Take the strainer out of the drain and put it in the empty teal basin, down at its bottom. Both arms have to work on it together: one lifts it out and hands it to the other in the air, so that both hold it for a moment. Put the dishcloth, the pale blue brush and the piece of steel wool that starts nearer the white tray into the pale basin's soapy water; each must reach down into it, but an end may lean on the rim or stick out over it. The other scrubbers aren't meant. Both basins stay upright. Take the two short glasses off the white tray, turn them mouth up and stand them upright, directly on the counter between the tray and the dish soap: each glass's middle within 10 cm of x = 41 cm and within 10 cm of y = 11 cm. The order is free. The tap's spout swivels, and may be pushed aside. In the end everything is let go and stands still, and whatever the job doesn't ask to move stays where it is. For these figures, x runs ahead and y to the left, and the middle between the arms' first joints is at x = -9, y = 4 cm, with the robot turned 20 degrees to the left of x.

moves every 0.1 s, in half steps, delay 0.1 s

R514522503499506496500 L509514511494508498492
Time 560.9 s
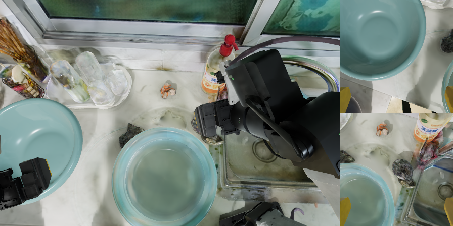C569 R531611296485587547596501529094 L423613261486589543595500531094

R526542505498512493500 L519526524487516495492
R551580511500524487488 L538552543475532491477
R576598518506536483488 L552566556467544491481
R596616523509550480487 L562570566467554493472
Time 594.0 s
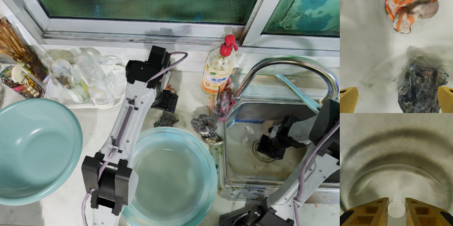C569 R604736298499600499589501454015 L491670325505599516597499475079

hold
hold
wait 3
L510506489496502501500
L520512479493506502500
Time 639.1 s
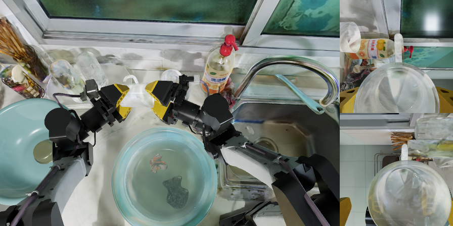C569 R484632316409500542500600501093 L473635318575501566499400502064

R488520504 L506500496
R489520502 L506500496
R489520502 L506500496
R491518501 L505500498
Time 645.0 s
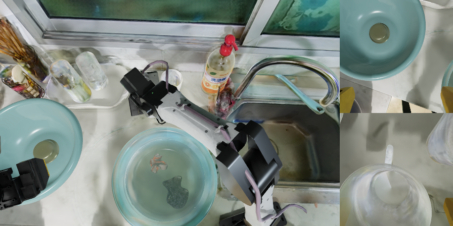C569 R486672326493591541598499519093 L424613261486589543595500530086

hold
R500496500
R497496501
R497496501
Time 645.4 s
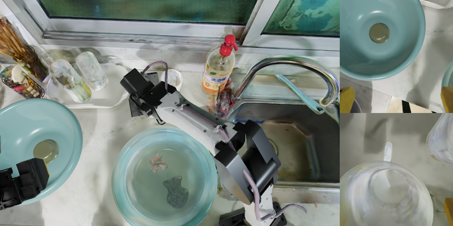C569 R487672326494591540598499519093 L424613261486589543595500530086

R497496501
R497494503
R497496503
R497496503
R497496503
R497496503
R497496503
R497496503
R497496503
R497496503
R497496501
hold
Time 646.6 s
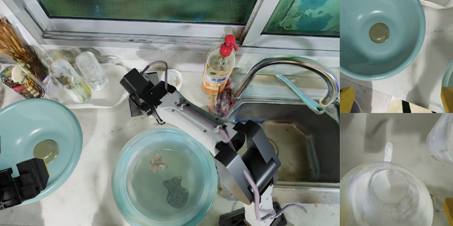C569 R486671326493591541598499519093 L424613261486589543595500530086

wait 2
R500478500
R500454500
R499408502
R497370503
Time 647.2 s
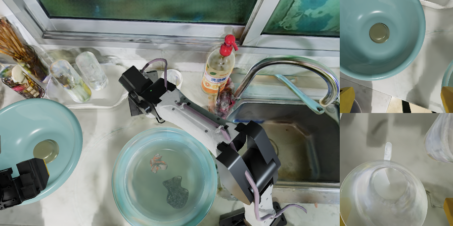C569 R487666325496592538598497519093 L424613261486589543595500530086

R534376480494486504496
R570398457485474506500
R611440424473464503494
R638464419470460507500
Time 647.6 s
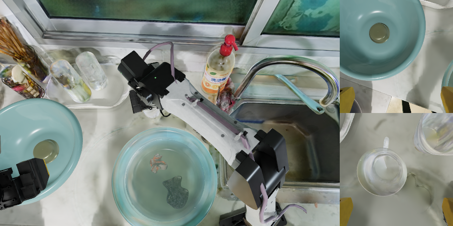C569 R495651319494595531596497527088 L424613261486589543595500530086

R646492409470462509500
R642510403470462513500
R638518400473468516495
R637516399476474519495
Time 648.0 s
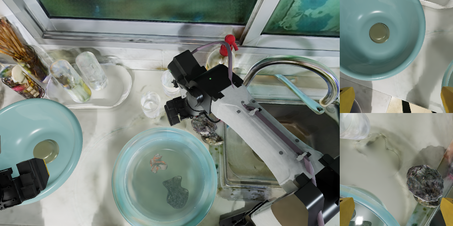C569 R521652307490598515593504537084 L424613261486589543595500530086

R634516400481484523495
R631518403485490524500
R629522403491502526500
R626524404497508527500
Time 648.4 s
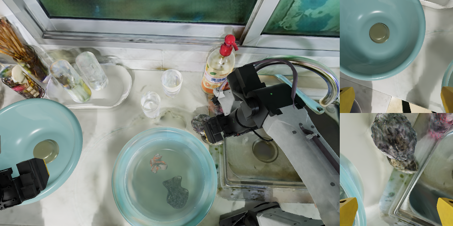C569 R547655294483598506593515533079 L424613261486589543595500530086

R618524410503518527494
R612526416510524525494
R603530428516528520493
R599532435519532517500
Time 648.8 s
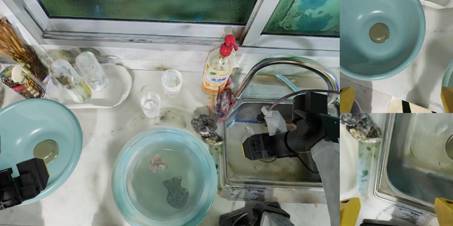C569 R572659281476596512597522511072 L424613261486589543595500530086

R605532447522532510495
R613534455526534505500
R626532472527526497494
R629536477525518494495
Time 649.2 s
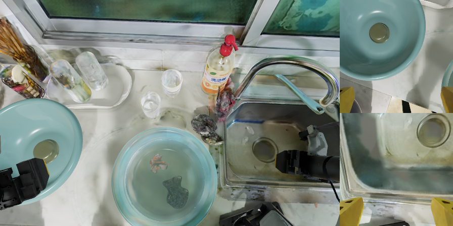C569 R595663273483595527596522485065 L424613261486589543595500530086

R628534510524496491500
R632522541526480486500
R617508589527458484500
R597504616527446484500
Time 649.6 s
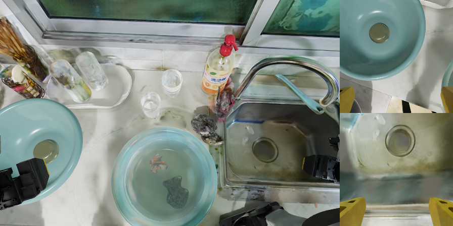C569 R619670277487593534598518489063 L424613261486589543595500530086

R574500642526438486500
R553498658524434487500
R539496662523434489500
R532494659522434491500
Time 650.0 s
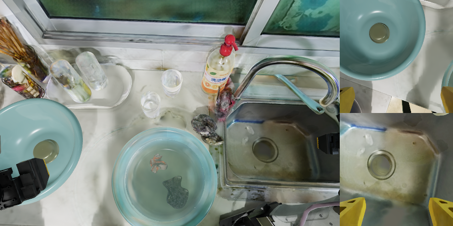C569 R632671302483592536597509522063 L424613261486589543595500530086

R521496647521438495500
R518496637521442495500
R512496606518452498500
R508494581516462497500
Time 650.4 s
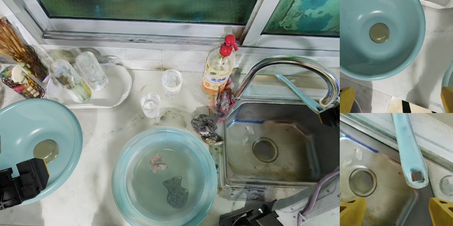C569 R637672325476591535587504549063 L424613261486589543595500530086

R501494545513476500500
R497494522512486502500
R491494507509492505500
R490496505509494505500
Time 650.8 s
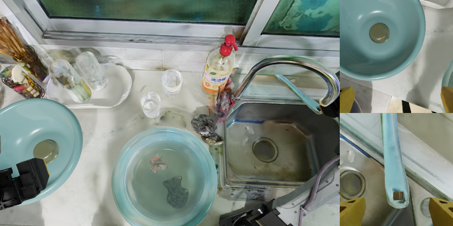C569 R639672330475590535583501556063 L424613261486589543595500530086

R490496505508494507500
R488496504506496506500
R492496504506496506500
R495498502
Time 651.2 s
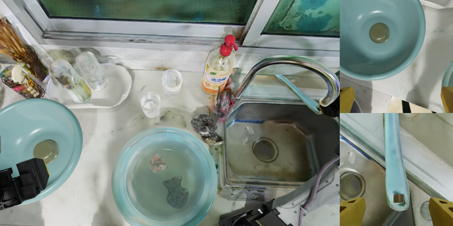C569 R638671330473589536581501558063 L424613261486589543595500530086

hold
hold
hold
hold
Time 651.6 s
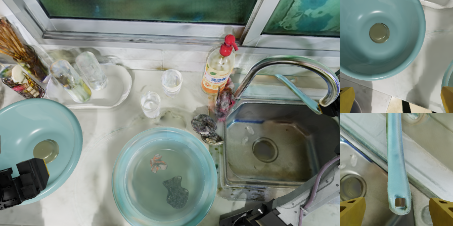C569 R637671331471588537581501559063 L424613261486589543595500530086

hold
hold
R500522500
R502544501499498497500
R494570504497496501500
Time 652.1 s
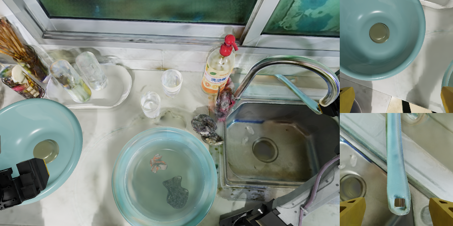C569 R638671332473588539581498559063 L424613261486589543595500530086

R482592502494496504500
R475590504492496506500
R468574506492498506500
R473546505495498502500
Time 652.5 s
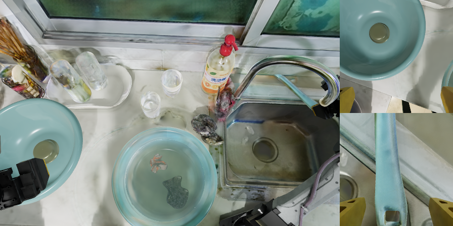C569 R637683334472588538580499561063 L424613261486589543595500530086

R479528499
R486518493495502502500
R488516492495502502500
R490514492495502502495
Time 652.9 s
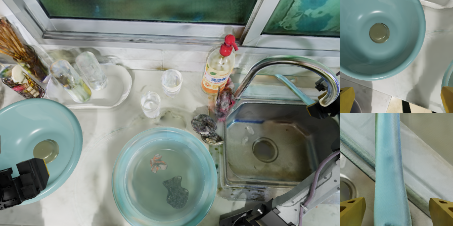C569 R636685335472588538579499561063 L424613261486589543595500530086

R490514492495502502495
R491510495495502502491
R493506495497502501491
R493508495496502501491
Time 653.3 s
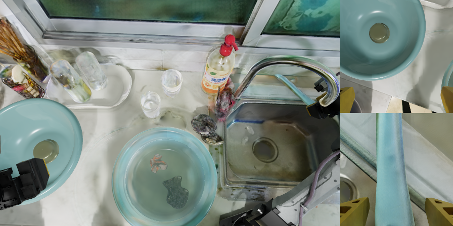C569 R636686334472588538579499561051 L424613261486589543595500530086

R492506493495500502491
R490506492495500502491
R492506493495500502491
R492506493495500502491
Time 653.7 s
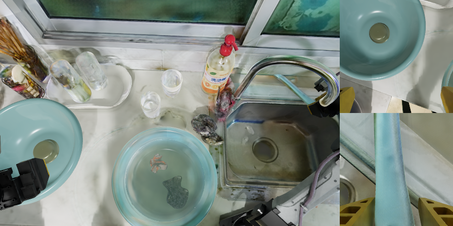C569 R636686335472588538580499561038 L424613261486589543595500530086

R492506493496500501491
R494506494496500501491
R494506494495500502495
R496506494496500501495
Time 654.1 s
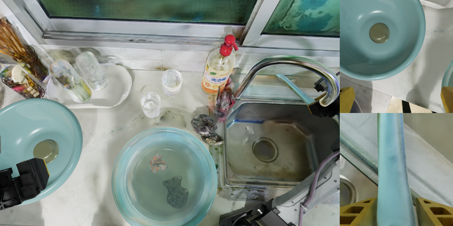C569 R636686335472588538580499561036 L424613261486589543595500530086

R496506494496500501495
R496506494496500501506
R496506494
R496506494
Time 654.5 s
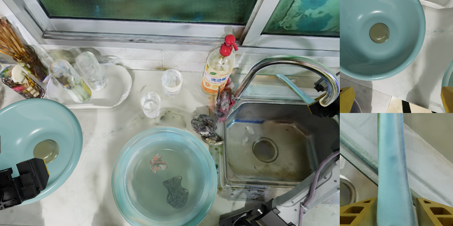C569 R636686335472588538580499561037 L424613261486589543595500530086

R496506494
R496506494
R496506494
R496506494
R493482489
R493460483495498502500
R488432443493494502500
R495404416499488496500
R498384385505484491500
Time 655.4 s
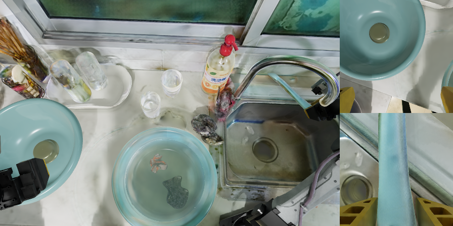C569 R628685325462589527577515562036 L424613261486589543595500530086

R505372369511484487500
R500380358512486485500
R488394358507488486500
R469404362503490486500
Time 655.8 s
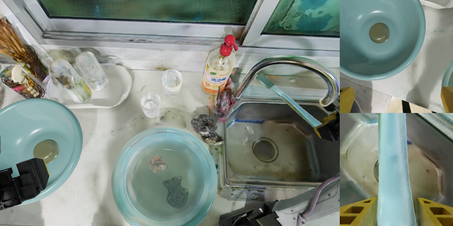C569 R624669301460589522575518564036 L424613261486589543595500530086

R458410365501494484500
R437412377498496480500
R420414388495498477500
R397424412492498474500
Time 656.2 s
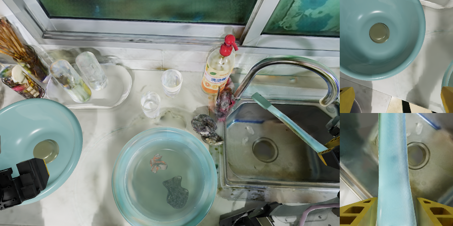C569 R611657279462591516575520563036 L424613261486589543595500530086

R383434428491498471500
R367450456493494470500
R357460478497492472500
R359472498503490480500
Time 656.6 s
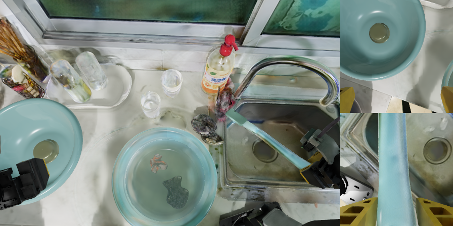C569 R587649270474596509571512570036 L424613261486589543595500530086

R365478510508492488500
R371482517509494499500
R373482519511494506500
R372482521512498508500
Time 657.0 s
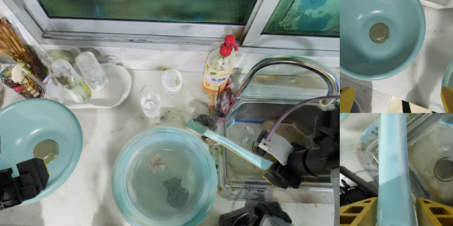C569 R563648270478597507558508581036 L424613261486589543595500530086

R369482518511498510500
R366482513511506510500
R368484509511512510500
R370488510516526510500
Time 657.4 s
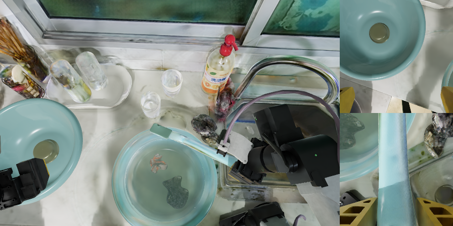C569 R539647272473596510547504588036 L424613261486589543595500530086

R373494513516536508500
R374494516521550512500
R376494521527560514500
R378492521534572524500
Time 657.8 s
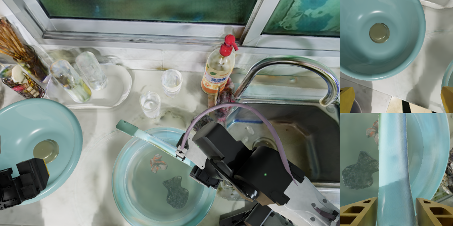C569 R514648271469593522554498584036 L424613261486589543595500530086

R380490524538580532500
R404508522537578540500
R424528524537574545500
R467544527531556534500
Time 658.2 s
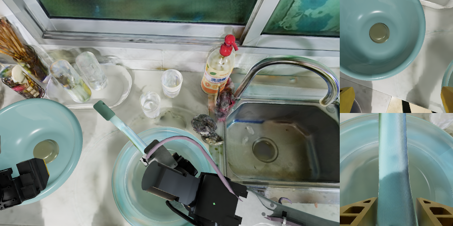C569 R493654270463581546576497565036 L424613261486589543595500530086

R495548528526538524500
R507548528522524516500
R504548525521516514500
R502552520519510511500
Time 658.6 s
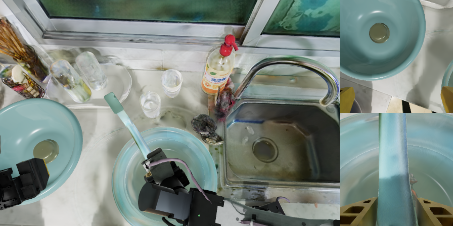C569 R492666271462572558584500554036 L424613261486589543595500530086

R502554518520508509500
R501546515519506507500
R506546513516506501500
R507528511511504498500
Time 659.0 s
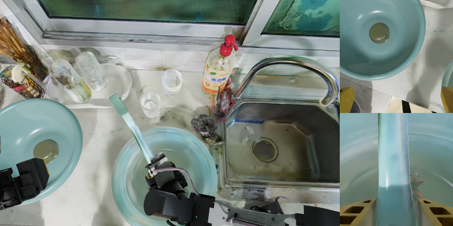C569 R491676272459564565585502553036 L424613261486589543595500530086

R505510510508504496500
R502498511505502498500
R501496511
R501494511
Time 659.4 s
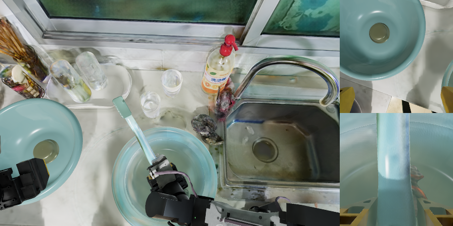C569 R492678272460564566585500552036 L424613261486589543595500530086

R499494510
R499494510
R497494508
R496494505
R496494505
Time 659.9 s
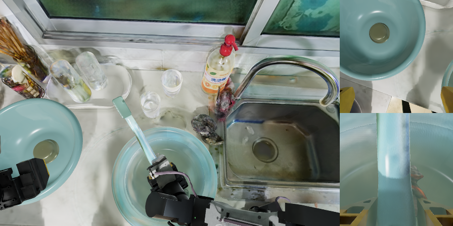C569 R492678272460563566585499552036 L424613261486589543595500530086

R497494503
R497494503
R497494503
R497494503
R497494503
R497494503
R497494503
R497494503
R496494501
R496494501
R496494501
R496494501
R496494501
R496496501
R497496501
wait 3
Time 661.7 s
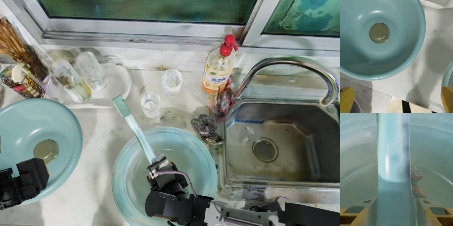C569 R492678273460563567585498552036 L424613261486589543595500530086

hold
R498500499499500502518
R500500500499500502518
R501502498500500500510
hold
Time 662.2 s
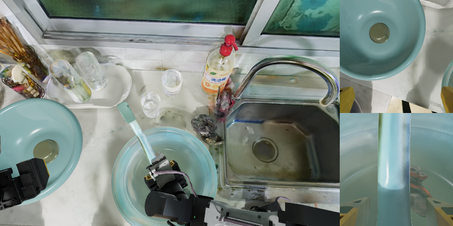C569 R492678273460563567585499552053 L424613261486589543595500530086

R503484499
R503464499
R499424497
R492390499502500507500
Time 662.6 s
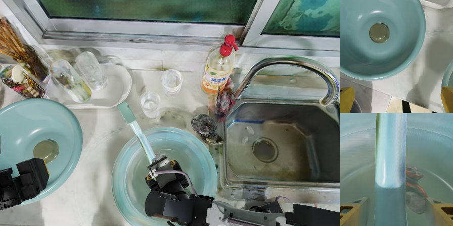C569 R493674273463565567585496552053 L424613261486589543595500530086

R489364501501500509500
R489352501501500509500
R489360501501500509500
R489372501501500509500
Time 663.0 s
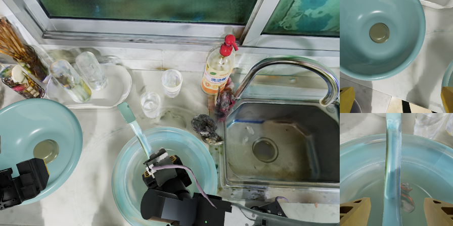C569 R492650273461563567585497552053 L424613261486589543595500530086

R494408500
R496434499
R499468497
R501486498
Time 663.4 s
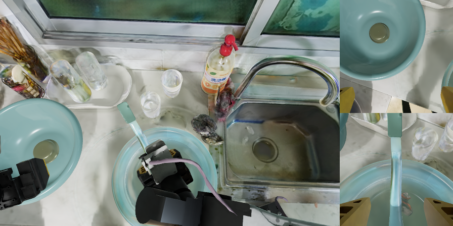C569 R491637273460562567585499552053 L424613261486589543595500530086

R501496498
hold
hold
hold
hold
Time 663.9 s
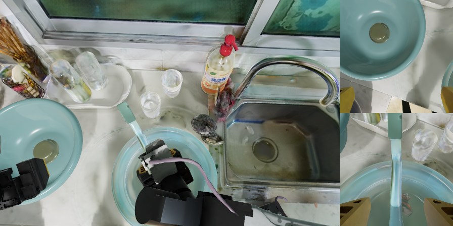C569 R491637273460562567585499552053 L424613261486589543595500530086

hold
hold
hold
hold
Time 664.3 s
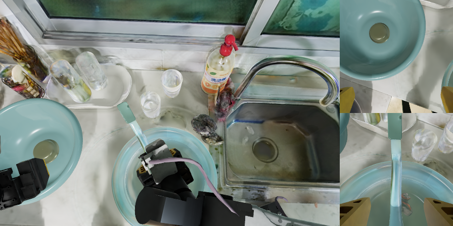C569 R492637273460562567585499552053 L424613261486589543595500530086

hold
hold
hold
hold
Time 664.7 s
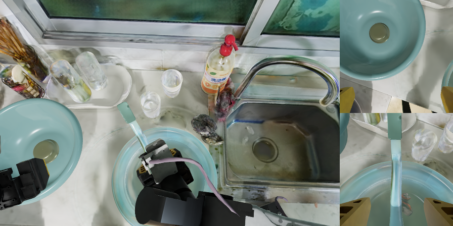C569 R492637273460562567585499552053 L424613261486589543595500530086

hold
hold
hold
hold
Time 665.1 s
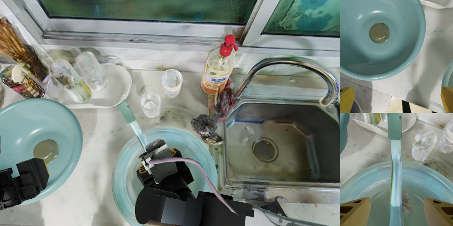C569 R492637273460562567585499552053 L424613261486589543595500530086

done
